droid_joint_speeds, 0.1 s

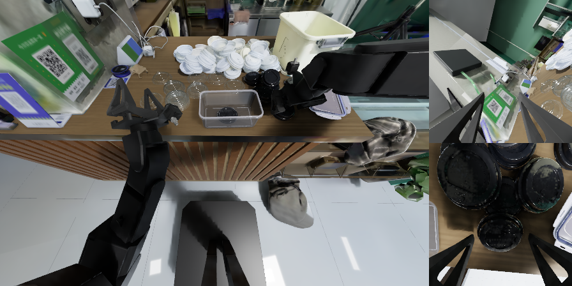R joints -91 49 104 -117 -99 -57 58, 537 -227 27, 24 0 -97, 19 -98 5, 98. L joints -5 -14 -17 130 -69 9 -35, 471 214 157, 85 23 46, 52 -38 -77, 60. Torso joints 15. Base. Camera 219 27 338, 50 1 -87, 0 -100 -1

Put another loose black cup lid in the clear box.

[0.03, -0.01, 0.00, 0.03, 0.00, 0.02, -0.03, 0.01, 0.00, 0.00, 0.00, 0.00, 0.00, 0.00, 0.00, 0.40, 0.000, 0.000, 0.000, 0.00]
